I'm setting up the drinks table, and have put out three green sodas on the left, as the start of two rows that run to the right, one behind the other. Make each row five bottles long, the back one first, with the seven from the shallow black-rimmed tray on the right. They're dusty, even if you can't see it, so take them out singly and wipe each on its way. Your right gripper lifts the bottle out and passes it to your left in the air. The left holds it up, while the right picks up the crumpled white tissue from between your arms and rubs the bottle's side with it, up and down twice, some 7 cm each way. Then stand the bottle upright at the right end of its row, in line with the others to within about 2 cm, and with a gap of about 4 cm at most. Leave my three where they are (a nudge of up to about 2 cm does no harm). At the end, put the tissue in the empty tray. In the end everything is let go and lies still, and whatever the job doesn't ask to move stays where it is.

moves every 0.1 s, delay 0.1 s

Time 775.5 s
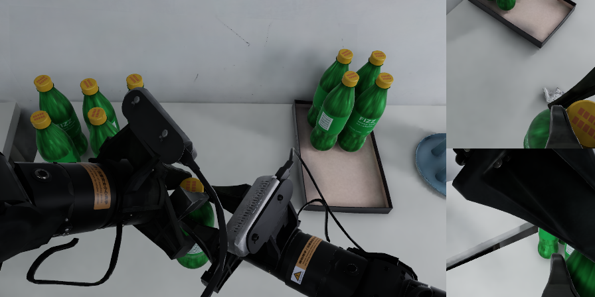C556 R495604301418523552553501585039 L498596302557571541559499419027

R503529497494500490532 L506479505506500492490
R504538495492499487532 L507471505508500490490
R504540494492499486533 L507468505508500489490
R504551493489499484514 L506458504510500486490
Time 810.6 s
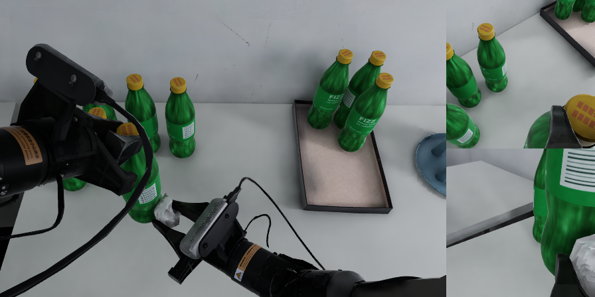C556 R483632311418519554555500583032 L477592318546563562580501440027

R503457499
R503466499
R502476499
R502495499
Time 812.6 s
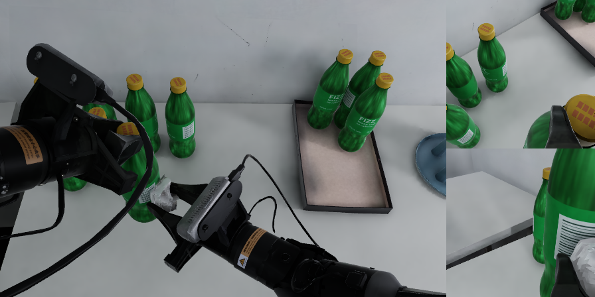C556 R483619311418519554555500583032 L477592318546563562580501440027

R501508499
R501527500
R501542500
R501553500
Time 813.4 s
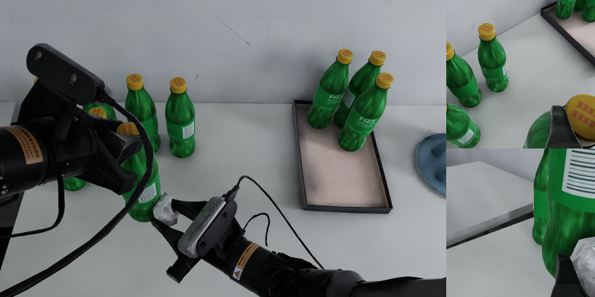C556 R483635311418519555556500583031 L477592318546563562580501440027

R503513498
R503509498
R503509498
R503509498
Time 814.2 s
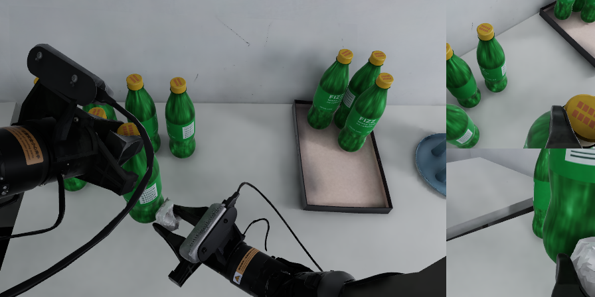C556 R483638311418519555556499583031 L478592318547563562580501439027

R500502500
hold
hold
hold
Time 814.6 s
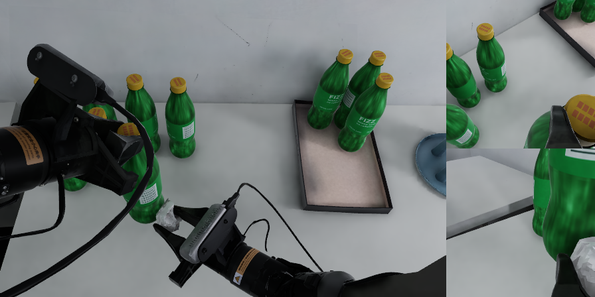C556 R484639311419520555556500583031 L478592318547563562580500439027

hold
R500500500500500500504
hold
R511502493496500495500
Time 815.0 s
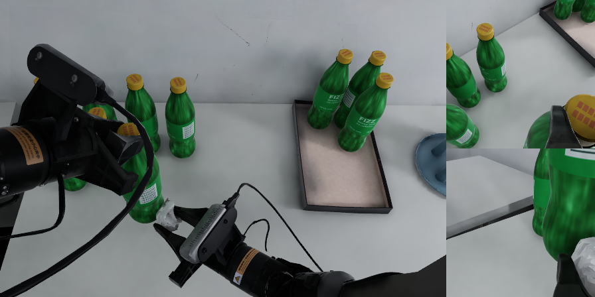C556 R484639311419520555556500583030 L478592318547563562580500439027

R522505486493500490500
R535525493485504480500 L505500508
R542543503480507472500 L511500516
R550556511475511467500 L525504536
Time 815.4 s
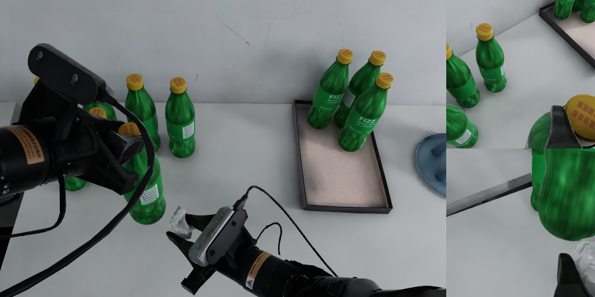C556 R491643308423536553557500582029 L478592319547563562580500439027

R554557513473513467500 L537508553
R559548508472514468500 L546515565
R563541502471514469500 L549520569
R562536493472513472500 L547526568
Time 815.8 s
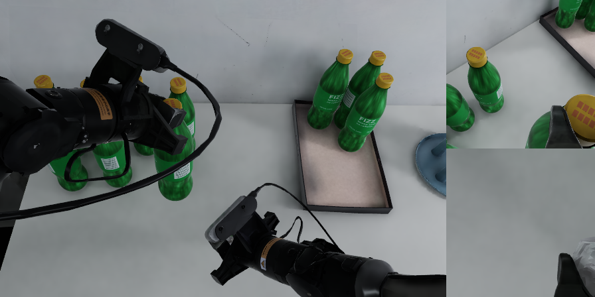C556 R509661311452576545569501572029 L491597334546565560579500439027

R558531487473512475500 L544531565
R538530489482508484500 L536534563502499500490
R520530494490504492500 L529535562502498500490
R507523499497502497504 L515527555503496499490
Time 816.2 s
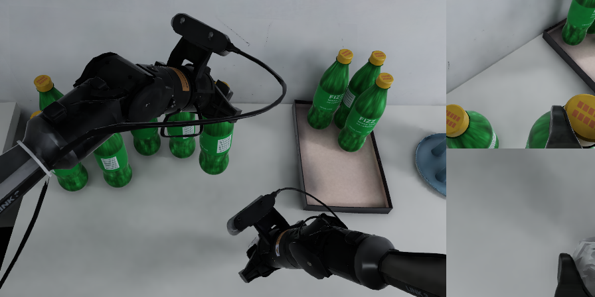C556 R525672308478594526577500564029 L506611356546566559580500439027

R503516501 L503518549503495499490
R501508501500501501517 L496505536503496499490
R500503501501500501517 L494496525504497499490
R501500501501500500531 L494490513504498499490
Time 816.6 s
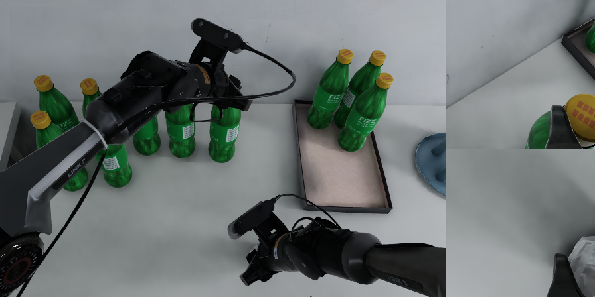C556 R526677308480595525578500563039 L509623370543567561582499443027

R501499501500500500523 L496487506504499499490
R503483498500500500515 L496486503504500499490
R504467496500500500505 L498486502504500499490
R504471497 L498487503504500499490
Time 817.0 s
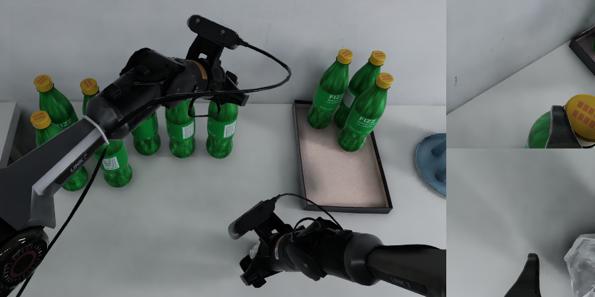C556 R527674307480595525578500563068 L508623372542567561583500444027

R502483499 L498487502503500499490
R501493500 L498488502
R500496501 L498490501
R500495501 L499492500
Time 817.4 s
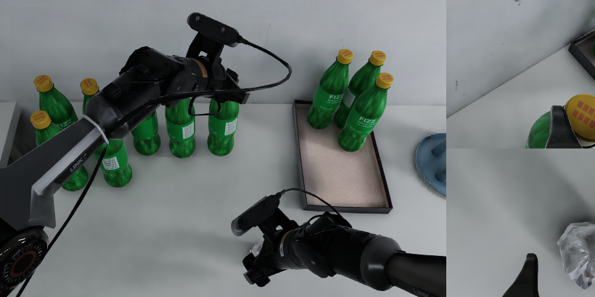C556 R527670307480595525578500563069 L509622373542566562583500444027

R500495501 L499495499
R500496501 L499497499
R500498501 L499498500
hold
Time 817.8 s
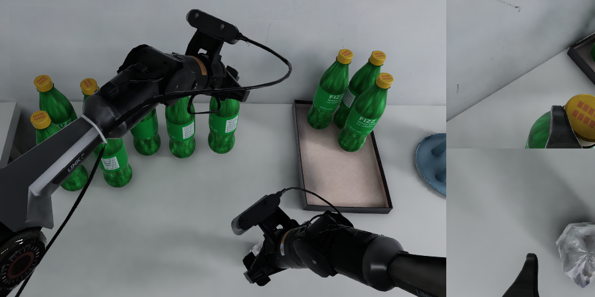C556 R527669307480595525578500563069 L509620373543565563583500444027

hold
hold
hold
R502497514504504503500 L495508502500499500490
R504493527508507506500 L491516504501498499490
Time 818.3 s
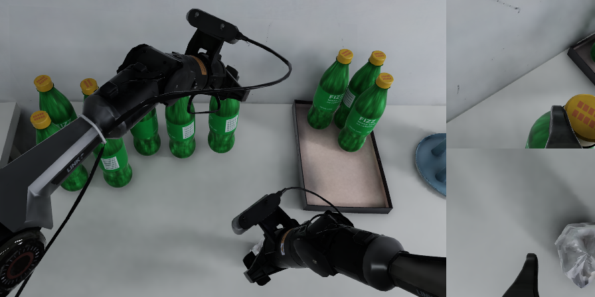C556 R528669307480595525578500562069 L508620373543565563583500444027

R510485550516513510500 L492520504
R514478567522517514500 L494522503
R523472574526520515494 L497517501
R530468574527520513494 L499512500
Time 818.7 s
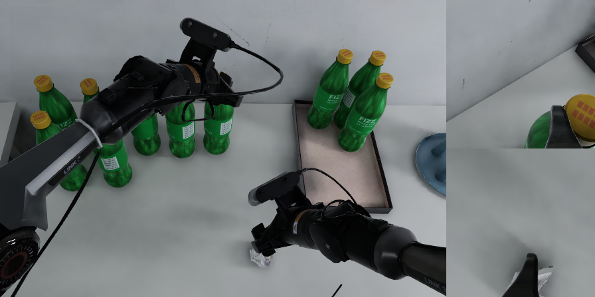C556 R532664323476587543587500549068 L506625374542564564584500445027

R538466568527519511493 L501507500500500500514
R543464563527518509500 L501504500500500500513
R550462556527518508495 L501503499500500500524
R554460550527518507500 L498521496494500504515
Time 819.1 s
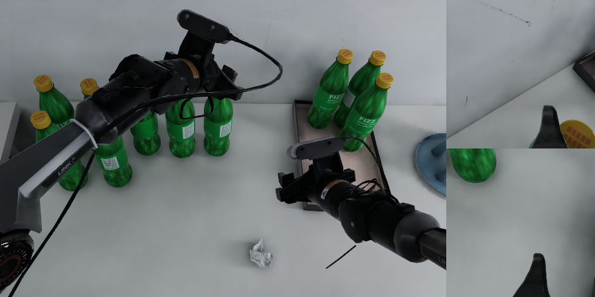C556 R545653345480567571596500527060 L507615375546554570584500445042

R557457542527517505495 L493542487487500508508
R560456537527517503500 L488547480483500510500
R561455529527516502500 L480538468482499511500
R561456522526515501500 L474531459481499511500
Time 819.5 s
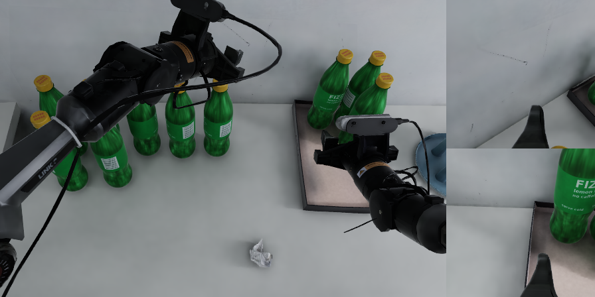C556 R566640359495543590600500506055 L506604373548548573583500445053

R547465514520512500500 L477537463481500511500
R533474508515508499500 L482545470481500511500
R515486505509503499500 L489558481481500511500
R506493503505501500500 L493566488480500511500
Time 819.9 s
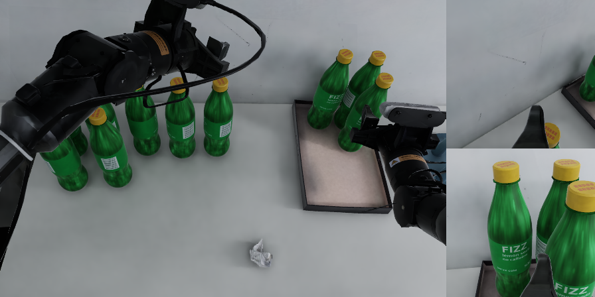C556 R581629363508523597600501492055 L500593364548548574584500445053

R500498502 L496569493480500511500
R499499502 L497569494481500511500
R499499502 L497567494482500511500
R498499502 L497567494482500511500
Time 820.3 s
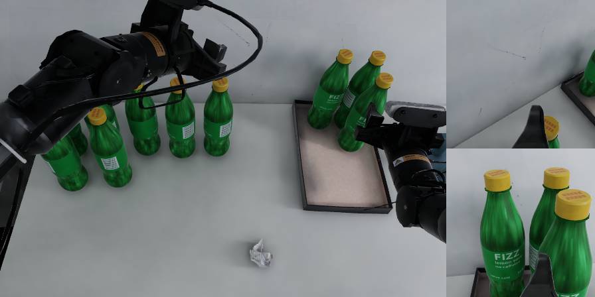C556 R582629364509522597600501491055 L499595363548550573584500445053

R498499502 L498559495484500509500
L498543496488500507500
L499523497493500504500
L499506498497500502500
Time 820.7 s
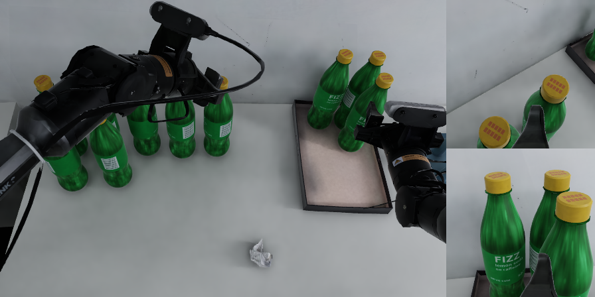C556 R582628364509520598600501491055 L498610362543563565584499445053

hold
L500497500
L501496501
L501496501
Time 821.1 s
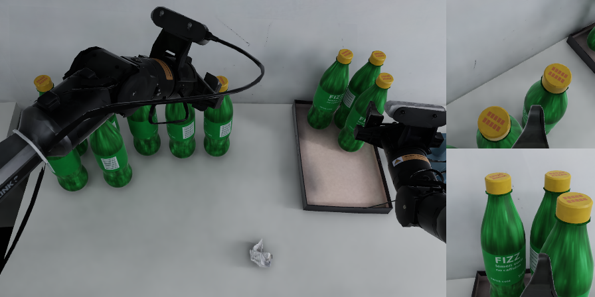C556 R582628364509520598600501491055 L498611361542565563584499445053

L501497501
hold
hold
hold
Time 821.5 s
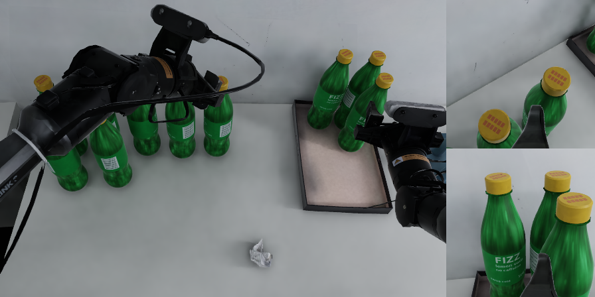C556 R582628364509520598600501491055 L498610361542564564584499445053

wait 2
R501506513
R502511526
R503512535
R503510538
R503506530
